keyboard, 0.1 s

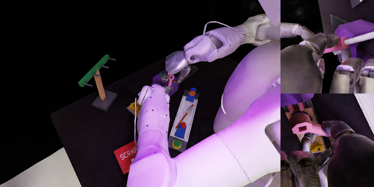R 147 545 566, 2 97 23, 96 4 -29, 29, tips -57 -75 197, -50 -109 196, -28 -77 100, -9 -79 93, 10 -87 83. L 137 578 542, 79 48 38, -61 58 54, 13, tips -45 85 193, -45 107 194, -23 75 103, -3 77 97, 16 85 87. Camera 703, 0 75 66, 100 1 0

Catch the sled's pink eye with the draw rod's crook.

R> r6 s1 z3 L> x13
